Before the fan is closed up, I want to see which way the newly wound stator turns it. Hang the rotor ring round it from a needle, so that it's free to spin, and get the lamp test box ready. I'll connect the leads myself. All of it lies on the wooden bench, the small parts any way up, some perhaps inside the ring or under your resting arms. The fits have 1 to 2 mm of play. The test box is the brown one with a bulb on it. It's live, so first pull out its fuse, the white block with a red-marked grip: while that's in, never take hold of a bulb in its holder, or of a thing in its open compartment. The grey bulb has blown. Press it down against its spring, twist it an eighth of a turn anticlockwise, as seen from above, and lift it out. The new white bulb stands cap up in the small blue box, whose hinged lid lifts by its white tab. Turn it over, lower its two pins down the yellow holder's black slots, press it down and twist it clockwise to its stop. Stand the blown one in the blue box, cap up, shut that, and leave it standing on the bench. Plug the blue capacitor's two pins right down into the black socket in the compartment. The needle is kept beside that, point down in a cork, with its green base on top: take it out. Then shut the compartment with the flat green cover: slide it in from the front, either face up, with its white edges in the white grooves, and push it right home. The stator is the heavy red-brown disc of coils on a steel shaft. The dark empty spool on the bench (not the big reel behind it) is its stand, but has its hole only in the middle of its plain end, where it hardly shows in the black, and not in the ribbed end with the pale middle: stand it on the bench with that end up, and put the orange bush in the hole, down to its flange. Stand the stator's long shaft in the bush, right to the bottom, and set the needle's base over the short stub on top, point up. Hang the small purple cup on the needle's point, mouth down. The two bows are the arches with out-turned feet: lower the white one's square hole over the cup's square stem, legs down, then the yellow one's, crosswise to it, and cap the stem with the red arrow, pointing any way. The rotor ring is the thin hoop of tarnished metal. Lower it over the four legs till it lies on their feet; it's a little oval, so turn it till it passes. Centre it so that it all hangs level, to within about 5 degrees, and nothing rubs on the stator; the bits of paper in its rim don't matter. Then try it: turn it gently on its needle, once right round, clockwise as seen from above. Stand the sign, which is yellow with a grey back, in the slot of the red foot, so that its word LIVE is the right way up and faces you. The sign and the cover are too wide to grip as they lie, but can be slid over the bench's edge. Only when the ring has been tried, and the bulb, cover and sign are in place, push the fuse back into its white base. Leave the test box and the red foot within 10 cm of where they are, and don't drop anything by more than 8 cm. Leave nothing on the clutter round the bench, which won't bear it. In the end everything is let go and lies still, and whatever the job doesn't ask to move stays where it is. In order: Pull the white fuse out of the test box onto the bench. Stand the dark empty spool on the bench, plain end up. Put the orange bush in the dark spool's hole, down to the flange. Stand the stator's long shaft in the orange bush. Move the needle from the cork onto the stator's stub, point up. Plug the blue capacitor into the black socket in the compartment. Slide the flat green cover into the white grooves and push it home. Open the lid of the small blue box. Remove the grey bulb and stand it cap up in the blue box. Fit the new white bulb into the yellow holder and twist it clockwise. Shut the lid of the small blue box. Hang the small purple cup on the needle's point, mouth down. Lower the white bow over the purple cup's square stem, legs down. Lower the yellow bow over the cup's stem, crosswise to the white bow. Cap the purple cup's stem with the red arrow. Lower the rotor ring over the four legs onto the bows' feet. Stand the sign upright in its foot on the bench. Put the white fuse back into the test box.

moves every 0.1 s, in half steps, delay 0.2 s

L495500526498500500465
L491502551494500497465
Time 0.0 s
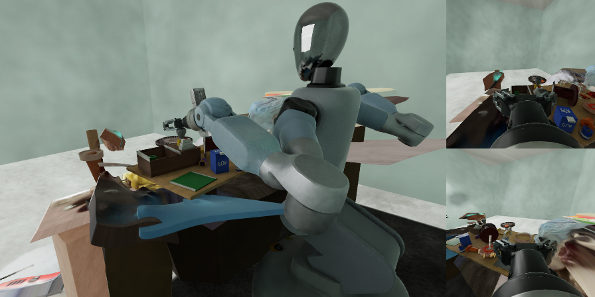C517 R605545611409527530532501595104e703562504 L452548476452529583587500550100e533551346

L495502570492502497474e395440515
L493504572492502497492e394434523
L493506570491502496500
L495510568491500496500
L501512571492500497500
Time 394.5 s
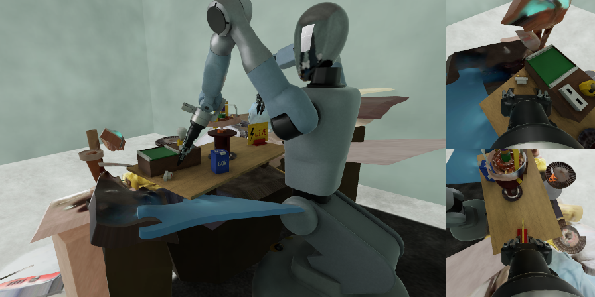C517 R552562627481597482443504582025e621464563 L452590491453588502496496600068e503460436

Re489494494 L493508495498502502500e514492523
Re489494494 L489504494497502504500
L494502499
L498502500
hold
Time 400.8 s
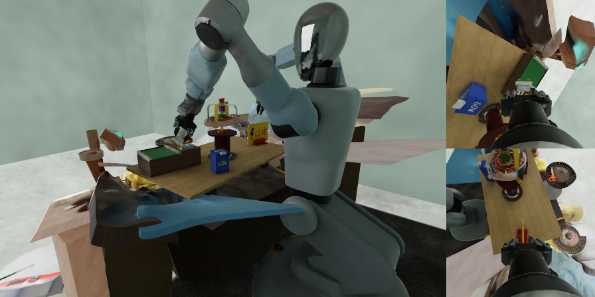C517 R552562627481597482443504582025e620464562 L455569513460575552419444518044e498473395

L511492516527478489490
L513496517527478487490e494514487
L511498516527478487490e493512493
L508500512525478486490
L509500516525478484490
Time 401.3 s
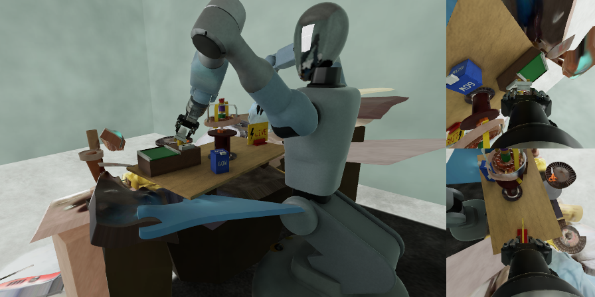C517 R552562627481597482443504582025e620464562 L456565518454564561413454483044e495478391

L510500520525478484490
L510502522525478484490
L510506524523478484490
L509508528523478484490
L508510532523478484490
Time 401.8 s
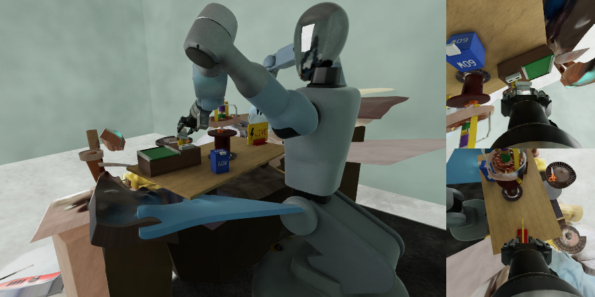C517 R552562627481597482443504582025e620464562 L456563524448555565415474455044e490483393

L508514532521480486490e465522536
L507514530518482489490e467520537
L508514524514486490490
L508510514505494493490
L503512507503498496490
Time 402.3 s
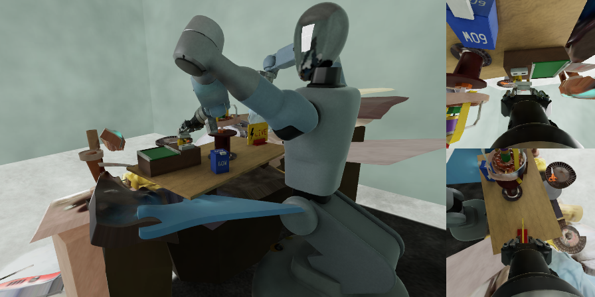C517 R552562627481597482443504582025e620464562 L457564532443550565422492438044e484486399

L499514504
L502520502502498498490
L500518502502496498490
L502518502
L503516505500498498490
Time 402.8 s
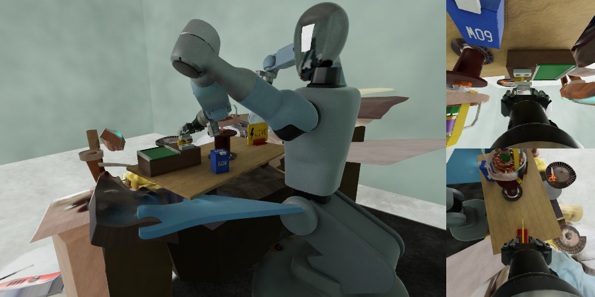C517 R552562627481597482443504582025e620464562 L457567533442549565423495436044e482487403

L502510502
L500504500
hold
hold
L500506498
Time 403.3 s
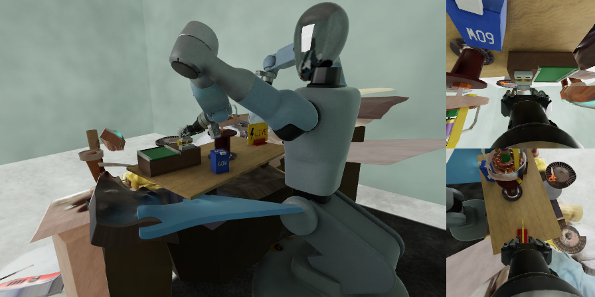C517 R552562627481597482443504582025e620464562 L457568533442549565424495435044e480488405

L500508498
L503512496
L503514496
L503516496
L500514498
L500516498
L500516498
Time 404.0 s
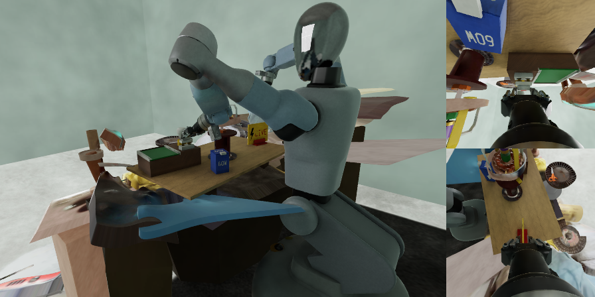C517 R552562627481597482443504582025e620464562 L457570533442549565424496436044e480488406

L501518496
L499520496
L498514498
L500512498
L500510498
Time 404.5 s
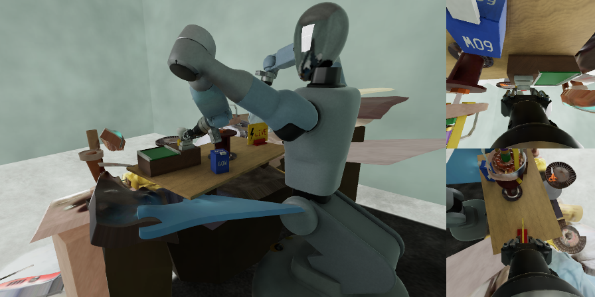C517 R552562627481597482443504582025e620464562 L457573533442549565424496436044e479489407

L500510498
L500500500
hold
hold
hold
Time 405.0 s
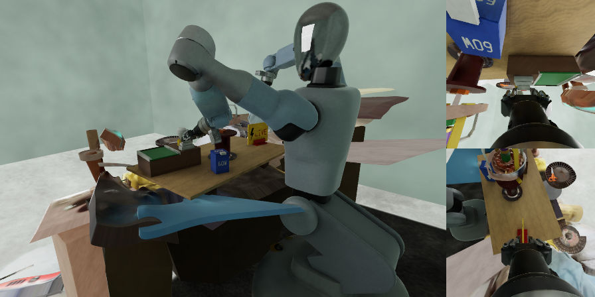C517 R552562627481597482443504582025e620464562 L457573533442549565424495435044e479489408

hold
L500504500
L500504500
L500506500
L500508500
L500508500
L500508498
L500506498
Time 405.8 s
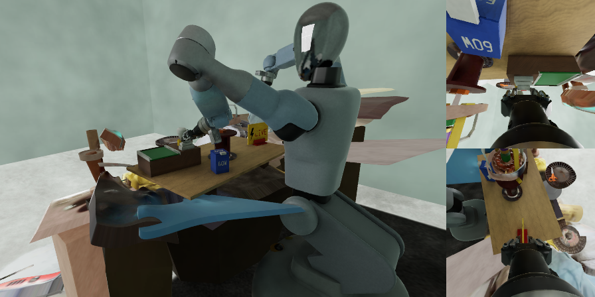C517 R552562627481597482443504582025e620464562 L457573534442549565424495435044e479489408

L500506498
L500508498
L500508498
L500506498
L500506498
L500508498500500500525
L500508498500500500525
L500506498500500500523
L500502500500500500508
hold
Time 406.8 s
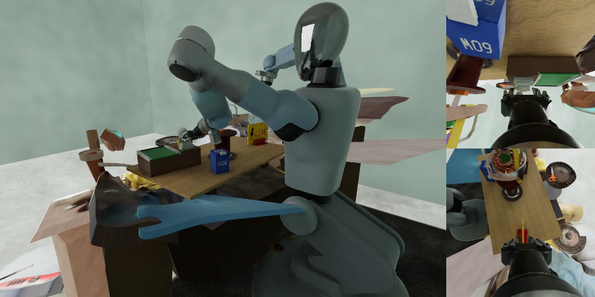C517 R552562627481597482443504582025e620464562 L457574533442549565424495435067e479489408

hold
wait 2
L510492488
L519484477
L529472467
L534464460
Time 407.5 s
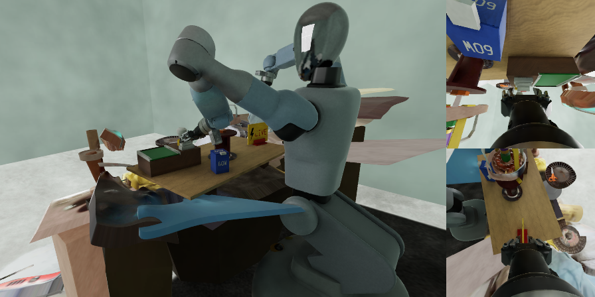C517 R552562627481597482443504582025e620464562 L460572530442549565424495435068e480490403

L536450458
L534438461e528520418
L528434471e526526427
L524434478
L514458490
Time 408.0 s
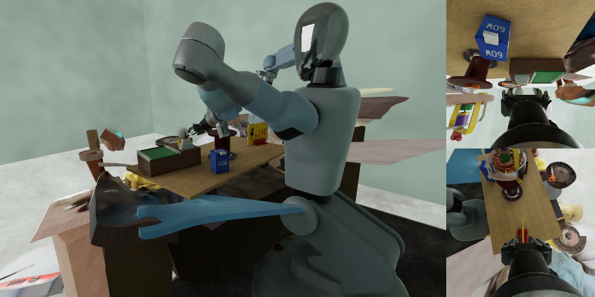C517 R552562627481597482443504582025e620464562 L467562521442550564424495435068e485491390

L504480501
hold
hold
hold
hold
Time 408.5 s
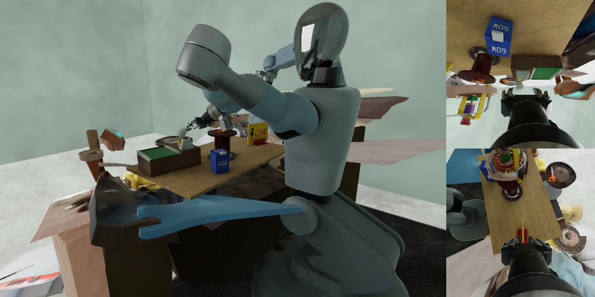C517 R552562627481597482443504582025e620464562 L468557520442549565424495435068e487493385

hold
hold
hold
hold
hold
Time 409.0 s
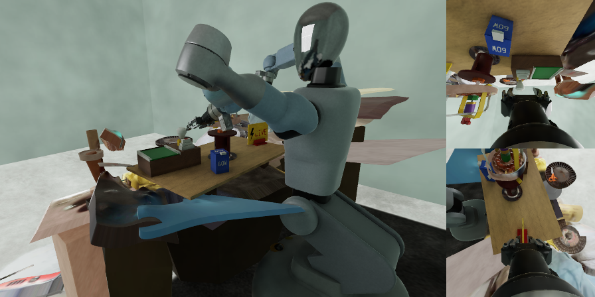C517 R552562627481597482443504582025e620464562 L468557520442549565424496435068e488493385

hold
hold
hold
hold
hold
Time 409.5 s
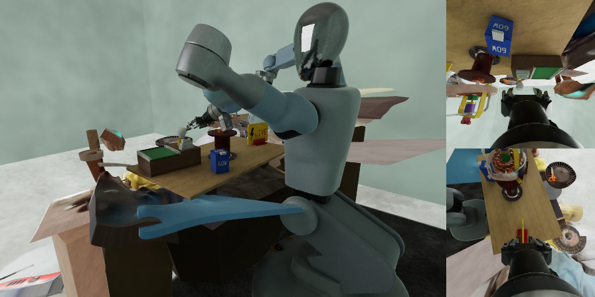C517 R552562627481597482443504582025e620464562 L468557520442549565424496435068e488493385

done
